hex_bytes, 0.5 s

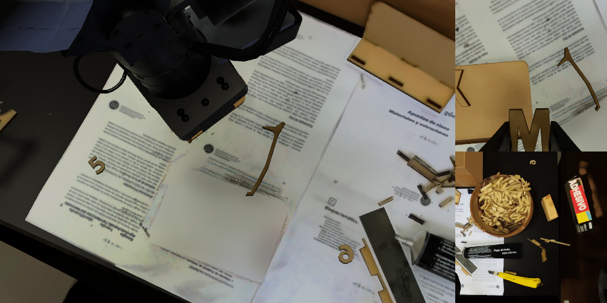R 327 510 176, 17 89 42, 92 1 -40, 98. L -25 743 349, 22 97 13, 58 -2 -81, 29. Camera 809, -1 93 37, 100 1 0

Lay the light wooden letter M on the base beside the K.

8008008008008008000007F076486F8287F079CC35
